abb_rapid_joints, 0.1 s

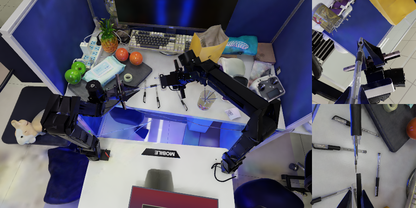R joints 38 95 82 -42 -11 -74, 328 -18 183, 31 49 -82, 83 29 48, 9. L joints -2 84 18 66 69 -129, 275 135 178, 33 -94 0, 62 22 76, 8. Camera -176 14 894, 47 3 -88, 9 -100 1
T_ROB_R: MoveAbsJ [38.0,94.7,82.0,-42.3,-11.0,-74.2], vmax, fine, tool0;
T_ROB_R: g_MoveTo 9.5;
T_ROB_L: MoveAbsJ [-1.7,83.7,18.2,65.8,68.7,-128.9], vmax, fine, tool0;
T_ROB_L: g_MoveTo 8.2;

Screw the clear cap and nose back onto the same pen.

T_ROB_R: MoveAbsJ [38.5,94.6,81.6,-41.6,-10.7,-73.6], vmax, fine, tool0;
T_ROB_R: g_MoveTo 0.0;
T_ROB_L: g_MoveTo 0.0;
